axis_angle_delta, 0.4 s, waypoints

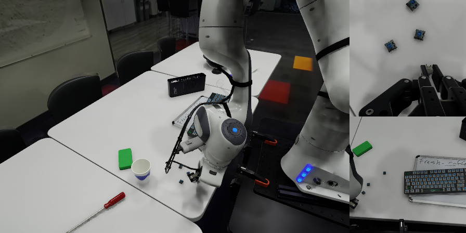R 314 126 33, 29 -14 -95, -53 -85 -4, 14. Camera 154 567 689, 41 -68 -60, -87 -50 -2

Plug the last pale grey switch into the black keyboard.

position: 1.4 -3.7 0.3; rotation: 0.47 0.33 -0.82 28.2; gripper: 0.0
